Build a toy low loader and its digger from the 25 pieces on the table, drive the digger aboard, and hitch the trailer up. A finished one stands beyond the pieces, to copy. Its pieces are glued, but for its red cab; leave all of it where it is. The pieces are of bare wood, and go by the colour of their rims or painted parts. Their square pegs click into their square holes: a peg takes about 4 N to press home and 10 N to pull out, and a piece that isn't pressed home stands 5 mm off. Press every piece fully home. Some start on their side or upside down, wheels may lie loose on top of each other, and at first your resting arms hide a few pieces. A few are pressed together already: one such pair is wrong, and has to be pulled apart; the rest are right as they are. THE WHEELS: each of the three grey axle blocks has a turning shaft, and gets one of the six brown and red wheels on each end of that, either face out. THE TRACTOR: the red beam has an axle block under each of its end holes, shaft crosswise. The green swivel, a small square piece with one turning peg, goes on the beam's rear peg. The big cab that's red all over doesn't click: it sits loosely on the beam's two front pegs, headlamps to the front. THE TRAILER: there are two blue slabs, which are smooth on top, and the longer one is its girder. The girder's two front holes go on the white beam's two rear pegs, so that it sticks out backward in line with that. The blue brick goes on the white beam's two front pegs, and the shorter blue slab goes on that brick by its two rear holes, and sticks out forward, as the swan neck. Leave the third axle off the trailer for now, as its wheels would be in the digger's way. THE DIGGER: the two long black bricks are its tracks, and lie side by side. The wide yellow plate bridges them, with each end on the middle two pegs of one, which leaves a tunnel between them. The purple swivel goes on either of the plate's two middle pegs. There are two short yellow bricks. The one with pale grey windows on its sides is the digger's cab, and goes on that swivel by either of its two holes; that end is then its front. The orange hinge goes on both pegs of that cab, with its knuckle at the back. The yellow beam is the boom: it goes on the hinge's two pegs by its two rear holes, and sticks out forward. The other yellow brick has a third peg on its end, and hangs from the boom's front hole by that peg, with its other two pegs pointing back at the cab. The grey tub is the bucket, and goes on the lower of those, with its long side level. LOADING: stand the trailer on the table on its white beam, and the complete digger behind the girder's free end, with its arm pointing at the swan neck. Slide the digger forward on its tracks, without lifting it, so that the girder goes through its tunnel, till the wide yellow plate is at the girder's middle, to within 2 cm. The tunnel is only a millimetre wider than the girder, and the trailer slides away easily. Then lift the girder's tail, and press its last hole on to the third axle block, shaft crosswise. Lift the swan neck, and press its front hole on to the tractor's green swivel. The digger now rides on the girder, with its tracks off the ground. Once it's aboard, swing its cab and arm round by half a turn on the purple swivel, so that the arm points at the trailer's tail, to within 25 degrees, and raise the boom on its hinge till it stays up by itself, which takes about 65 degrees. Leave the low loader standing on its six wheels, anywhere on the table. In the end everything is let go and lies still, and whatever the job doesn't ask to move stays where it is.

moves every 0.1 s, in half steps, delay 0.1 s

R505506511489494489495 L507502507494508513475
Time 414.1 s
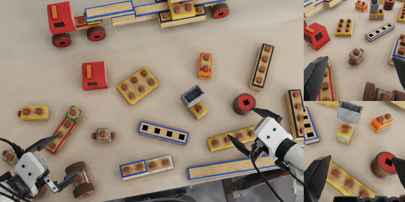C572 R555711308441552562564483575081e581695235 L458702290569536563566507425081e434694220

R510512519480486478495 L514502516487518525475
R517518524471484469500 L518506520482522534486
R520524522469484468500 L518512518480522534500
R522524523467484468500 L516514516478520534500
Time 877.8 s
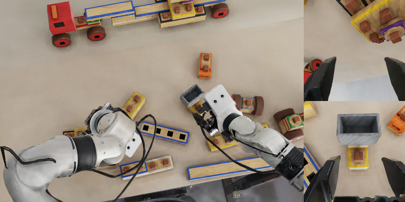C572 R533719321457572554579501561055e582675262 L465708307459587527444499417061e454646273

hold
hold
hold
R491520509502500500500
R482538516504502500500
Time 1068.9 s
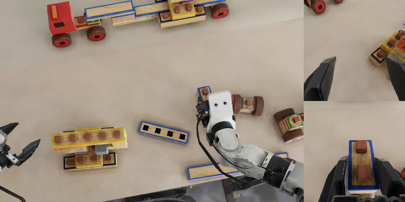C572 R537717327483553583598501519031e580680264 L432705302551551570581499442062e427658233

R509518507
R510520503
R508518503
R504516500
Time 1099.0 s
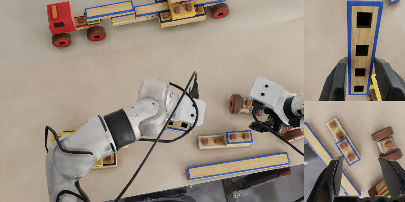C572 R558699308458590512544509589047e583654256 L507696305517599500480503402031e468647277

R447476486509480529500 L502432486501498470490
R440472483510478535500 L500440484502496464490
R434470480512476540500 L500452482503494458490
R430468480513476542500 L502464480503496458490
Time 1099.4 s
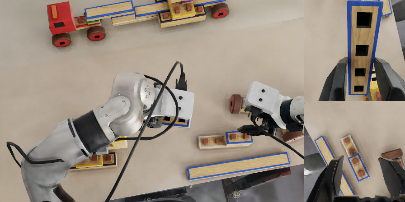C572 R549695305441580510532511594047e583654254 L505686303537593502486507401031e458645274

R430466480514476540500 L502474478503496458490
R430468480512476540500 L502478478503496458490
R432468480510476539500 L502484478503496456490
R434468478509476541500 L504484480505496456490
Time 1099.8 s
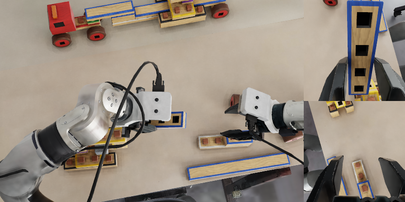C572 R538689302423564507516509598047e584654253 L504684300559581504495509401031e446650269

R432468478509476541500 L506484481507496457490
R432466478511476542500 L506484481507498457490
R434466478511476542500 L506486479507498455490
R436466479509476541500 L506486481507496455490
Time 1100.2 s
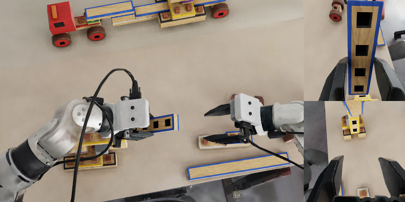C572 R527684299410544498500504600047e583656256 L502684298577563509503510401031e436658262

R436466479509478541500 L506486479507496455490
R440466481510480539500 L506484481509498457490
R459474485507486529500 L508484487508500469490
R465478488505488525500 L507484489509500473490
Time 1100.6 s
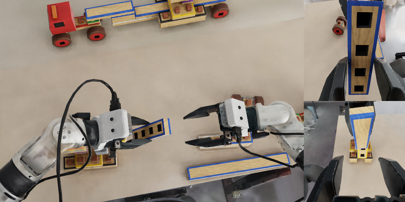C572 R517680296404524489488497599047e582659261 L501685295589544513510509401031e430664254

R467480488503488523500 L505490491507498475490
R467480488504488521500 L501494490505498476490
R473480491504490519500 L505490491506500479490
R483484494502494514500 L505490493506500485490
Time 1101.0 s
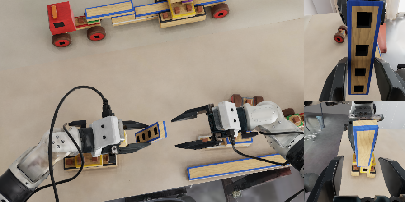C572 R512677294403514482481493598047e581662264 L501685294593532516514509401031e429666250

R490490497501498508500 L503494492506500485490
R496494500 L501500492504500482490
R496496500 L501504492504498480490
R496496498 L501504492504498480490
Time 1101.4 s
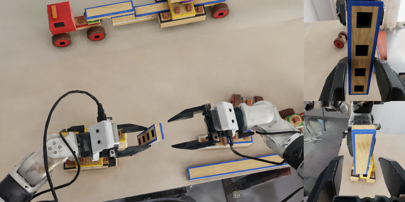C572 R511677294402512482481491598047e580662265 L501686293596523518516508402031e428669248

R496496498 L501504492504498482490
R496496498 L503500492505500489490
R496496498 L502498496505500494490
R496496498 L502496496
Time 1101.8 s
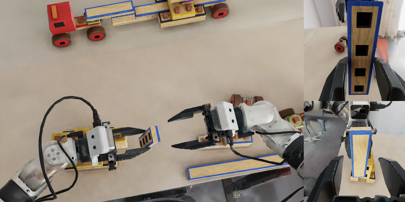C572 R511677294402512482481491598047e580662265 L501687292597516519518509402031e427671246

R496496498 L502498496
R498496498 L502498496
R498496500 L504498496
R498496500 L504498496
R498496498 L504498496
R498496498 L504498496
R498496498 L504498496
R498496500 L502498496
R498496498 L502498496
R498496498 L502498496
R484498498500498504500 L502500496
R472500497501498506500 L502498496
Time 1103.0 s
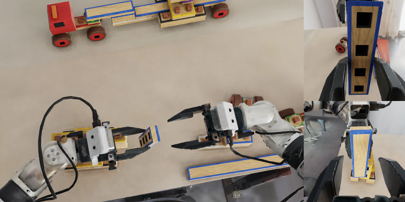C572 R511677294402511482481491598047e580663265 L501687292597516520519509402031e427671246

R472500497501498506500 L502500496
R476500495 L502500496
R479500494 L502500496
R481500494 L502500496
